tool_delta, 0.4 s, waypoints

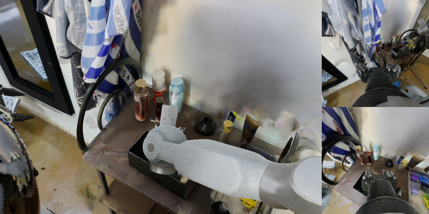R 32 795 600, 9 71 70, 99 3 -16, 47. L -397 714 628, 68 59 43, 52 3 -85, 102. Camera 947, 0 75 66, 100 0 0

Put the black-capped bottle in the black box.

R572449604527529475501
